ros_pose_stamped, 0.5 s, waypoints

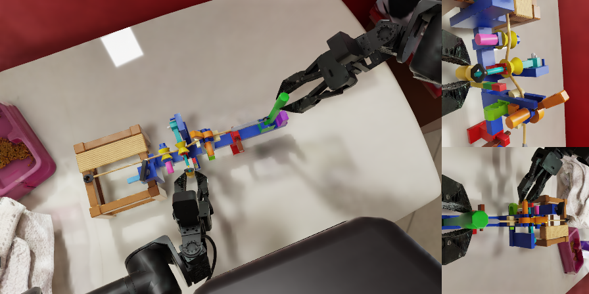R 391 -202 223, 0 75 -66, 100 1 0, 22. L 321 59 94, 79 -16 -60, -18 -98 2, 22. Camera 168 29 942, 23 -8 -97, -33 -94 0
right_pose: {position: {x: 0.3907, y: -0.2022, z: 0.2233}, orientation: {x: -0.641, y: -0.646, z: -0.293, w: 0.292}}
right_gripper: {position: 0.0219}
left_pose: {position: {x: 0.3213, y: 0.0589, z: 0.0942}, orientation: {x: 0.891, y: -0.077, z: 0.446, w: 0.049}}
left_gripper: {position: 0.0219}

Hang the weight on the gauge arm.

right_gripper: {position: 0.0000}
left_pose: {position: {x: 0.3273, y: 0.0582, z: 0.0936}, orientation: {x: 0.890, y: -0.077, z: 0.447, w: 0.049}}
left_gripper: {position: 0.0000}
